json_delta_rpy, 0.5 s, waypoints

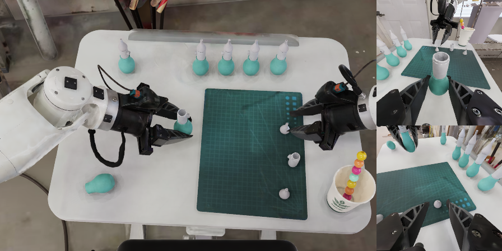R 470 -185 39, 23 66 -71, 94 -33 0, 37. L 436 42 65, 9 -82 -56, -99 -11 0, 38. Camera 0 0 855, 49 4 -87, 3 -100 -2

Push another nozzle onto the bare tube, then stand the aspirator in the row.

{"right": {"position": {"x": 2.7, "y": 8.1, "z": -27.2}, "rotation": {"roll": -0.2, "pitch": 0.1, "yaw": 0.0}, "grip": 0.45}, "left": {"position": {"x": 0.1, "y": 0.2, "z": 0.1}, "grip": 0.00}}
